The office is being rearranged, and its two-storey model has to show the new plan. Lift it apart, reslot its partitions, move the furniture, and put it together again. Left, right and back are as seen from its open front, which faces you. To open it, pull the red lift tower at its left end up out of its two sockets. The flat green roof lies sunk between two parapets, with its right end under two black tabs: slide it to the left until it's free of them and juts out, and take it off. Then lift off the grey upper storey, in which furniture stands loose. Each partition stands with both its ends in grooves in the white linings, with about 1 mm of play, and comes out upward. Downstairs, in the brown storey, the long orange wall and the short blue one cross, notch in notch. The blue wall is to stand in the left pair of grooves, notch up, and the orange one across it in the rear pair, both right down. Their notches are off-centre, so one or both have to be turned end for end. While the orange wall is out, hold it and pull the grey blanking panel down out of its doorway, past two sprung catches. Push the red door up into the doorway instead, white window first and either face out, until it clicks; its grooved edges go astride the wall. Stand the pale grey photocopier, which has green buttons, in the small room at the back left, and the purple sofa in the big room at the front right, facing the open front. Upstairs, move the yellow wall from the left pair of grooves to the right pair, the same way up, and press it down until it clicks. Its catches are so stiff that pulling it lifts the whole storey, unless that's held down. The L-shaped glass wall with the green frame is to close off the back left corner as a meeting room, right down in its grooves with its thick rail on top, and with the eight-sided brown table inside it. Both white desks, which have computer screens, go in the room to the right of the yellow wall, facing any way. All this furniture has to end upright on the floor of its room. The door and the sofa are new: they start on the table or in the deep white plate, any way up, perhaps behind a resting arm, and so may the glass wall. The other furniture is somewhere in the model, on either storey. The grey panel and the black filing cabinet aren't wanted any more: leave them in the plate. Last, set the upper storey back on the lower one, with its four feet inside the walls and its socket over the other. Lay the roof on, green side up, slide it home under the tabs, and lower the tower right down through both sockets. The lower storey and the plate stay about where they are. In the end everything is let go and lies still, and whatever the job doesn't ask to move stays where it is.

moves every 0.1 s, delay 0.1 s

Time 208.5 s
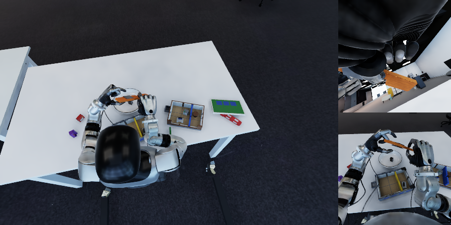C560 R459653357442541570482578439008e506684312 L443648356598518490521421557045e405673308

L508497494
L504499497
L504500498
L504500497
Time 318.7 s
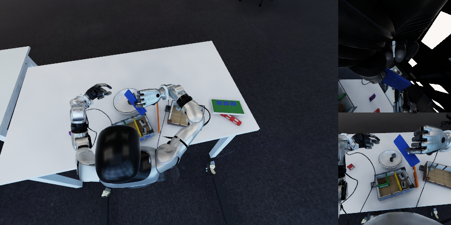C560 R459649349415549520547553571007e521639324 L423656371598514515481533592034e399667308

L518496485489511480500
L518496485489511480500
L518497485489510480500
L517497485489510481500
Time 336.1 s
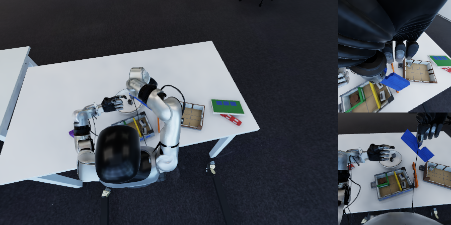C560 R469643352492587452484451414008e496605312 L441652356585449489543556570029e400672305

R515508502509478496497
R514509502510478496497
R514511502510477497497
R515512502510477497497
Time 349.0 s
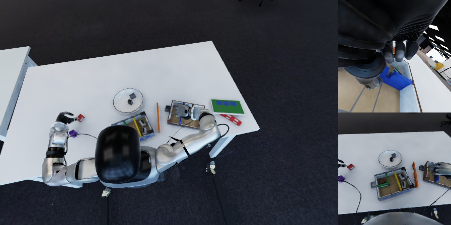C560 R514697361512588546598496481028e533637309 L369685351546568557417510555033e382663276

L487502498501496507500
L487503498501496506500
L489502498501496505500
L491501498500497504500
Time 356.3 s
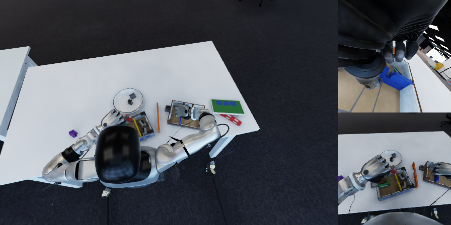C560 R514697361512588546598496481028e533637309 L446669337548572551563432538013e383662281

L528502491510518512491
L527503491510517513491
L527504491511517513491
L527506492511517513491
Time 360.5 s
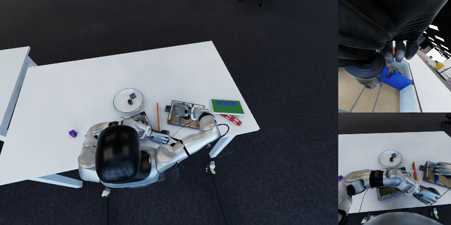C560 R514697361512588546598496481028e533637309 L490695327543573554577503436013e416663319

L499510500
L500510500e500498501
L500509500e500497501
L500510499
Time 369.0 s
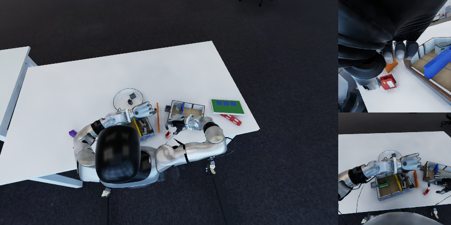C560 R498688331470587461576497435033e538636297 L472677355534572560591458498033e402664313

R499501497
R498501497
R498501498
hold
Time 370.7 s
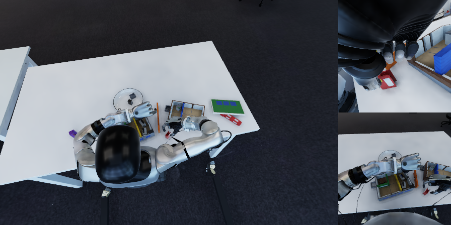C560 R494695332468585458578499438033e535638305 L472677355534572560591458498034e402664313

R503510500
R503508500
R503505500501499498465
R503503501501499498465
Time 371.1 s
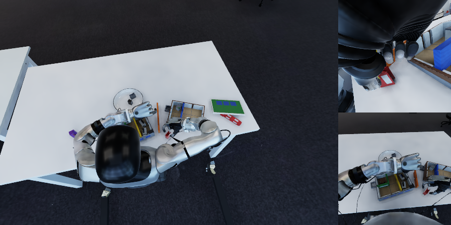C560 R494697332468585458578499438023e535639306 L472677355534572560591458498034e402664313

R503502501500499498490
R503502500500500498491
R503503500501500498491e502503497
R503503500501499497491
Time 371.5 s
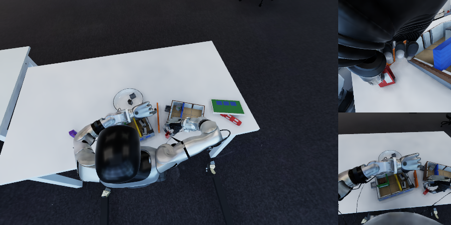C560 R494697332468585458579499438014e535639306 L472677355534572560591458498034e402664313

R502502501
R502502501
R503502500
R503502500
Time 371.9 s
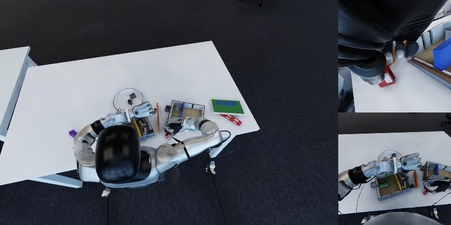C560 R494697332468585459579499438014e535639306 L472677355534572560591458498034e402664313

R502502500
R503502500
R502502501
R502502501
R502501500 L488495507499495497500
R502501500 L476489514497489493500
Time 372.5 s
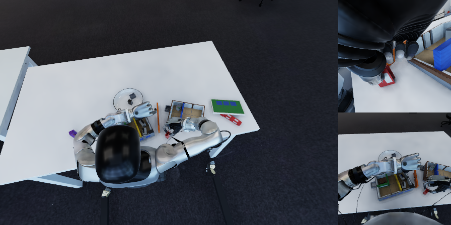C560 R494697332468585459579500439014e535639306 L471677356534572560591458499034e401664312

R502502500 L479490512497490493500
R502502500 L479487512497490492500
R502501500 L474486515496488492500
R502501500 L478489513497490493500
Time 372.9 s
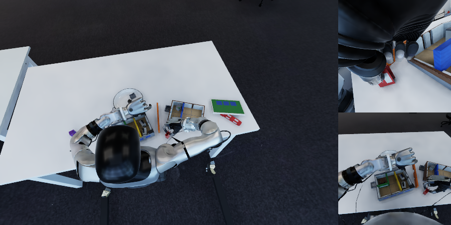C560 R494697332468585459579500439014e535639306 L463673361532572562586451513034e398664310

R502501500 L480489512497490493500
R501501500 L480491512497490493500
R501501500 L477490513497489493500
R501501500 L485494509498493496500
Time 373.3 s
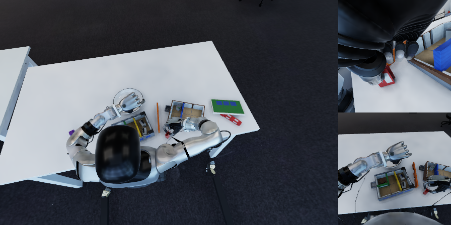C560 R494697332469586459579499439014e535639305 L457670364531571563581445522034e395663308

R501501500 L487495508498493497500
R501501500 L488497508498494497500
R501501500 L487496508498494496500
R501501500 L488497507498495497500
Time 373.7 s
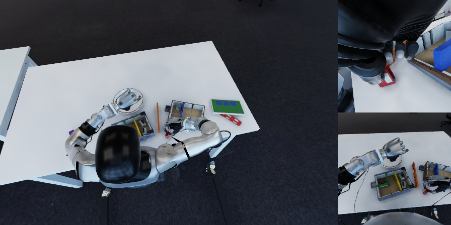C560 R494697332469586459579499439014e535639305 L453667366530571564576442529034e394663307

L489497506498495497500
L490498505499495497500
R501501500 L490498505498495498500
L490498505498495498500
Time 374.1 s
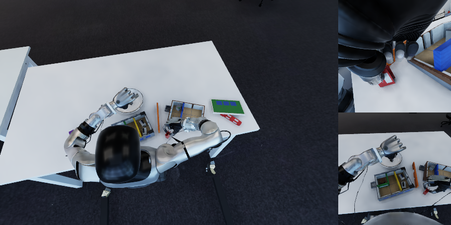C560 R494697332469586459579499439014e535639305 L450666368529571564573440533034e394663306

L493499504499496499500
L495499503
L497501502
L497502502
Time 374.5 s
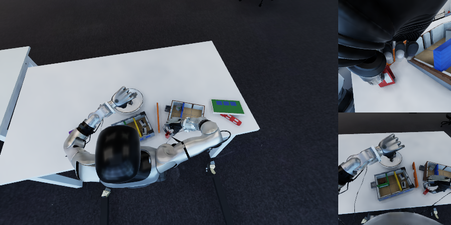C560 R494697332469586459579499439014e535639305 L449665369528571565572440535034e393663306

L498502501
L498502501
L498501501
hold
R501501500
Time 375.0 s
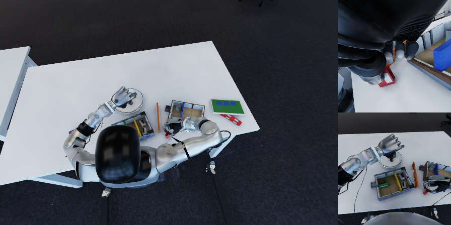C560 R494697332469586459579499439014e536639304 L448666369528571565571440536034e393663306

R501489501
R501476501
R500463507502502497491
R494454511504503497491
R493453519508504493491
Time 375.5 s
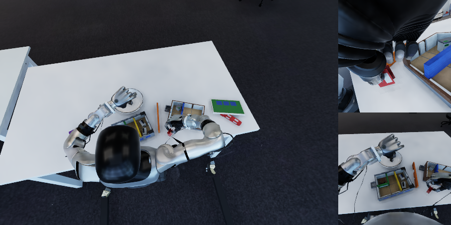C560 R497691333476589461578494437014e537637301 L448666369528571565571440536034e393663306

R493454523510505490491
R494457527511505487491
R495459529512506486491
R495464531513506485491
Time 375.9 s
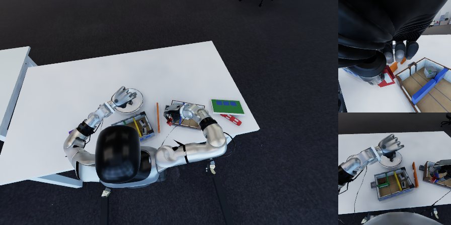C560 R497676342489596473572489432014e537634297 L448666369528571565571440536034e393663306

R495467531513506485491
R496473531514506484491
R498477532515506484491
R499482532515505483491
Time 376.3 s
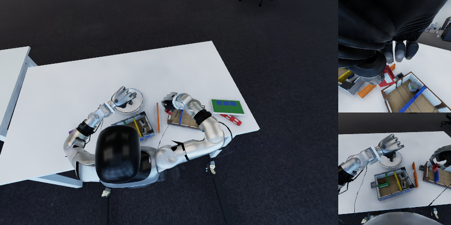C560 R495667352507599486564485425014e535630301 L448666369528571565571440536034e393663306

R499485533515505483491
R499490534516506483491
R500493535516506483491
R500499535516506483491
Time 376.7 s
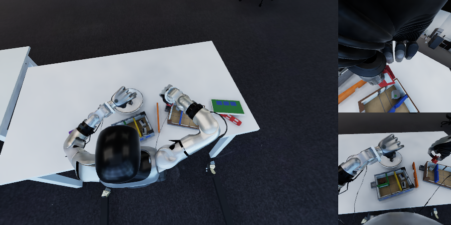C560 R495665362529596499556483419014e530627309 L448666369528571565571440536034e393663306

R501505534515506483491e483504525
R502511535516507483491e482508526
R500510536518506483491
R499511537518505483491
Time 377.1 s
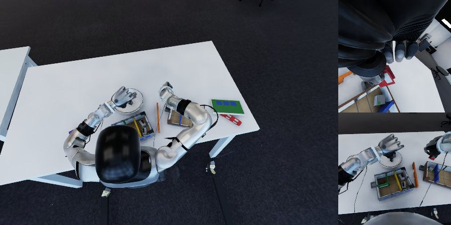C560 R495671372550586509546482413014e523628318 L448666369528571565571440536034e393663306

R503518535517506483491
R504511526513505489491
R504511525513504490491
R503516526512504489491
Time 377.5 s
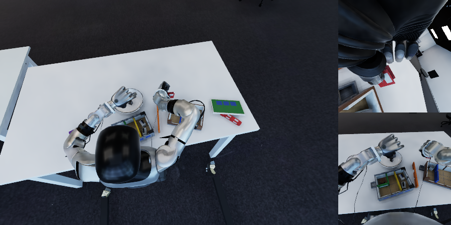C560 R495680382566573517537488408014e513635328 L448666369528571565571440536034e393663306

R500517524511503489491
R503513523511503490491
R504510520510503492491
R502511518509502492491
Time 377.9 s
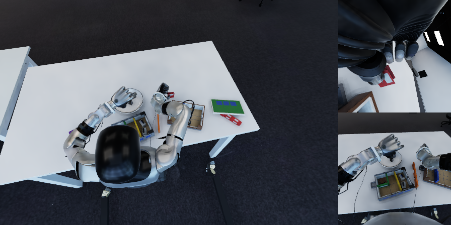C560 R494688387574564520533491406014e506641332 L448666369528571565571440536034e393663306

R503503515507501494491
R503501513506501495491
R503501511505501496491
R501503510504500496491
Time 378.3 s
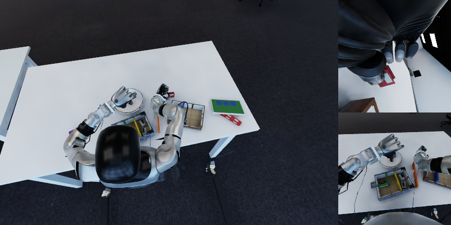C560 R494694391579558521530494405014e501648333 L448666369528571565571440536034e393663306

R502500510505500497491
R502499510504500497491
R501500509504499497491
R501500509504499496491
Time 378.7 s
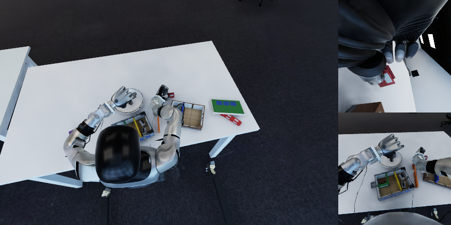C560 R495696392580556522528496404014e499652333 L448666369528571565571440536034e393663306

R502499507503499496491
R501496507502499497491
R502494506
R501495505
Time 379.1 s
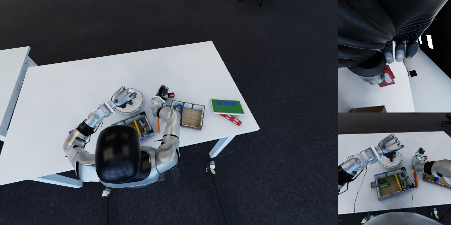C560 R495698393582553522528497404014e497654333 L448666369528571565571440536034e393663306

R501495504
R500495504
R500495503
R500495503
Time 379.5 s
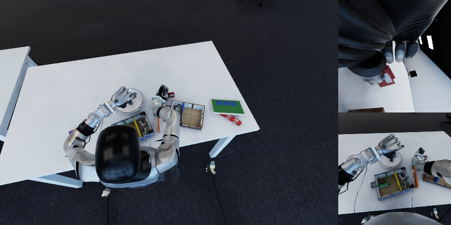C560 R495698394582553523528497404014e497654333 L448666369528571565571440536034e393663306

R500496502
R500498501
hold
hold
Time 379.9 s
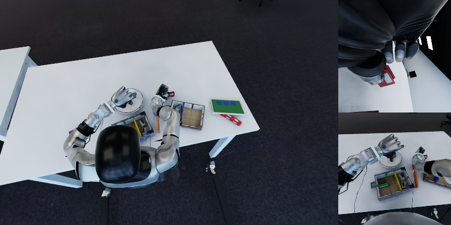C560 R495697394582552523529497404014e497654333 L448666369528571565571440536034e393663306

hold
R499502500502497501491
R498505500504494502491
R498507499504495502491
R498509499502496502491
R498509499
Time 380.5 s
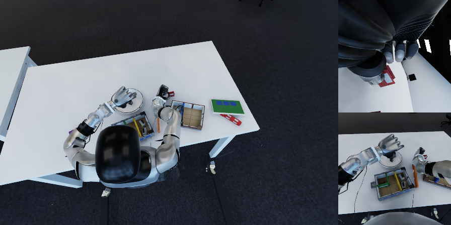C560 R495698395580552530534502406014e498655332 L448666369528571565571440536034e393663306

R499510499
R500509499
R500509499
R500509499
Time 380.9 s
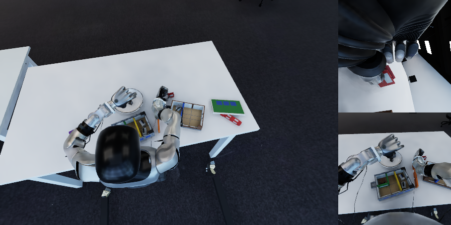C560 R494701395579552532536502407014e498658332 L448666369528571565571440536034e393663306

R500509499
R500507499
R500505499
R500506498
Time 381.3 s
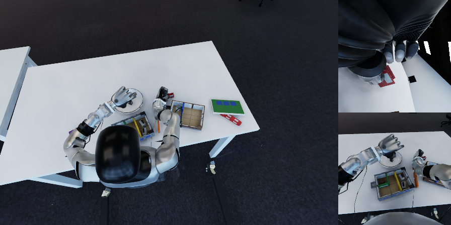C560 R494701395579552532536503407014e497659332 L448666369528571565571440536034e393663306

R501506497
R501505497
R500506497
R500505497
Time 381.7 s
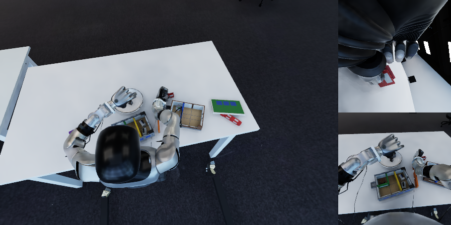C560 R494701395579552532536504407014e497659331 L448666369528571565571440536034e393663306

R500504498
R500504498
R500500500500500500491
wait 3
R500500500500500500528
R500500500500500500528
R500500500500500500518
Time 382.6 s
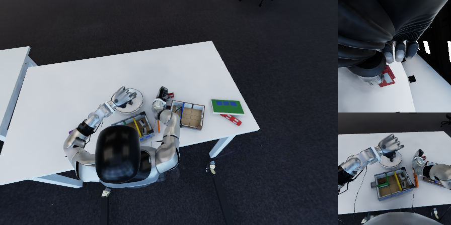C560 R495702395579552532535503407031e497659331 L448666369528571565571440536034e393663306

R499497501
R499497502
R500497502
R500497502
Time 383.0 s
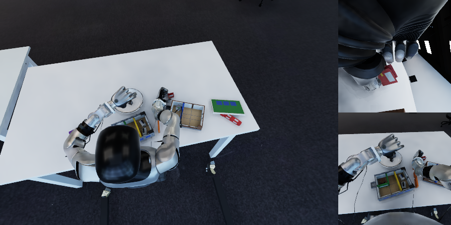C560 R494703395579552532536503407033e497660331 L448666369528571565571440536034e393663306

R501497501
R501497501
R501498501
hold
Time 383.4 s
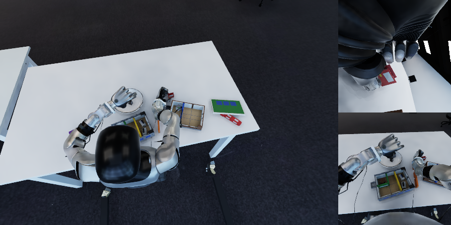C560 R494702395579552532535504407033e497659332 L448666369528571565571440536034e393663306

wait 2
R500486500
R500474500
R499468496498497501500
R495471492495494501500
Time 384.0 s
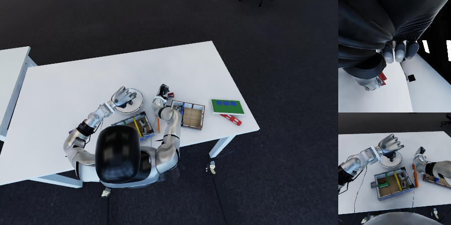C560 R495694396579553531534505406033e501652332 L448666369528571565571440536034e393663306

R492479485491489504494
R488489479486484505494
R487496475484481507500
R482498475484480508500
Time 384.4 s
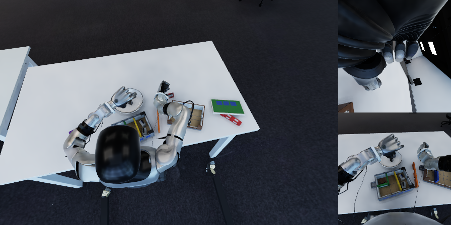C560 R495685391572560535546496411032e509641330 L448666369528571565571440536034e393663306

R482500475484480509500
R483501476484480509500
R484501476484480509500
R483501475484480509500
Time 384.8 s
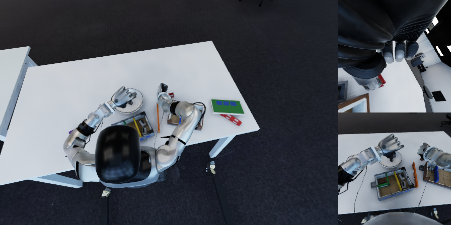C560 R493684384559571538563489423032e517635326 L448666369528571565571440536034e393663306

R483501475484480509500
R484501475484480509500
R485502475484481509500
R486502476485481509500
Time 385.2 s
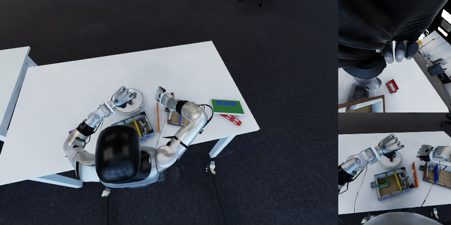C560 R489684375542584535581483443032e522631321 L448666369528571565571440536034e393663306

R487502477485482510500
R487502477485482510500
R488503477485482509500
R488503477485482509500
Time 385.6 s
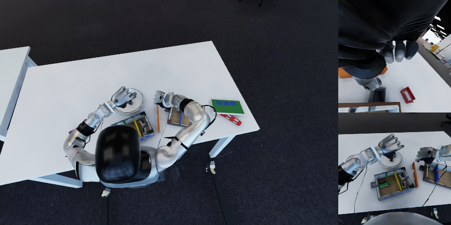C560 R486685368527593527592484464032e523630320 L448666369528571565571440536034e393663306

R489504477485482509500
R490505476484482509500
R492507477485483508500
R493507480487485507500
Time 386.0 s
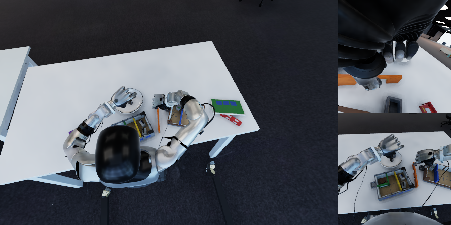C560 R483685362513598516598489483032e521631321 L448666369528571565571440536034e393663306

R494506484489488506500
R496504490493493504500
R497503492495494503500
R496503492495494503500
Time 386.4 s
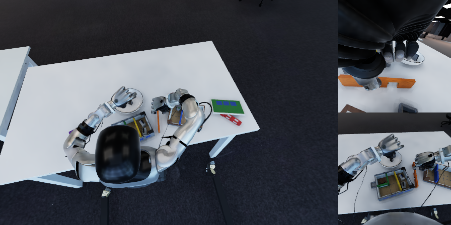C560 R482687357507600507600493497032e519632324 L448666369528571565571440536034e393663306

R495504491495494504500
R495504491494494504500
R495504491494494504500
R496503493495494503500
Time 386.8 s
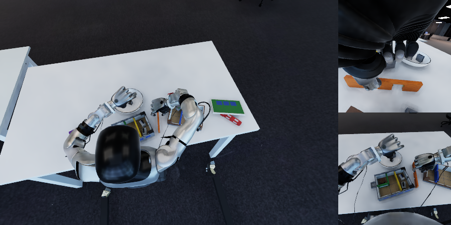C560 R481688355503600501600497505032e518634325 L448666369528571565571440536034e393663306

R497502495497497502500
R498501497
R498501498
R497501498
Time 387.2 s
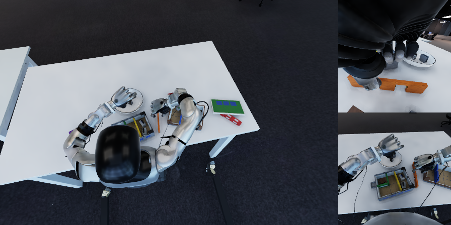C560 R481689354503600500600498507032e517634326 L448666369528571565571440536034e393663306

R497501498
R497501498
R498500498
hold
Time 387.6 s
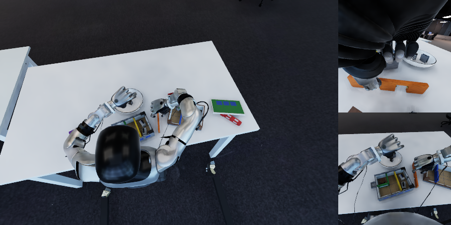C560 R481689354502600499600498508032e517635326 L448666369528571565571440536034e393663306

hold
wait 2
R498507505
R497512509
R499514513501499500500
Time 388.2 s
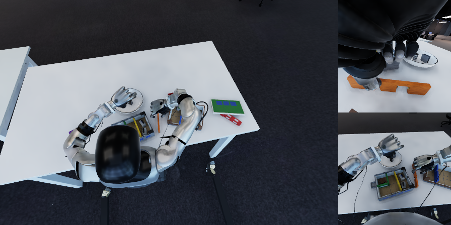C560 R480690354501600497600500508032e516636327 L448666369528571565571440536034e393663306

R503508511
R503507508
R503508505
R502510503
